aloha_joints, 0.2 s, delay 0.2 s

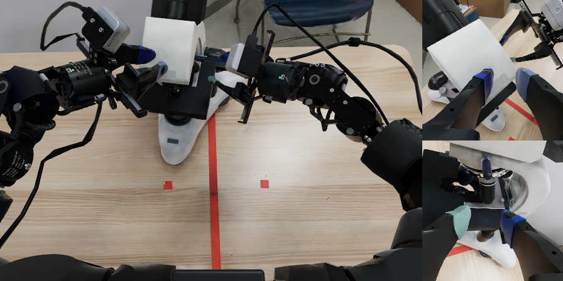R joints 56 35 -66 69 28 29 10, 423 -3 245, 47 80 -38, 86 -32 39, 32. L joints -38 -54 26 105 -72 -20 41, 364 91 345, 57 -74 -37, -79 -61 1, 24. Camera -1 13 801, 45 -1 -89, -1 -100 0
[-0.666, -0.935, 0.451, 1.825, -1.249, -0.348, 0.723, 0.24, 0.971, 0.612, -1.151, 1.198, 0.497, 0.505, 0.175, 0.32]

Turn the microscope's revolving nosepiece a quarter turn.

done
